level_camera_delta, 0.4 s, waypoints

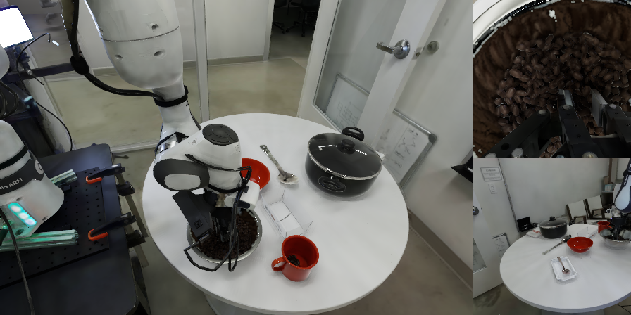R -23 622 412, 0 100 0, -53 0 85, 23. Camera 658, 2 64 77, 100 -3 0

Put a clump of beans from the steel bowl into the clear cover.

R514410507500501500477
